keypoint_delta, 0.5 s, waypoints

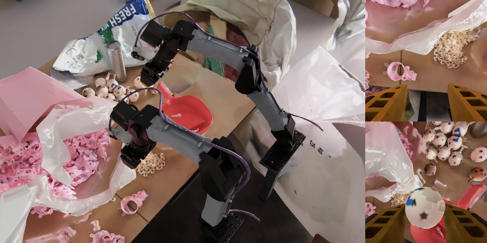R -121 901 867, -49 87 -1, 39 23 89, 44. L -146 958 585, -21 97 14, 55 0 84, 48. Camera 1137, 0 80 60, 100 0 0

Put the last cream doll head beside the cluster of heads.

R440614523537516615521494522 L500500500502500504497500496
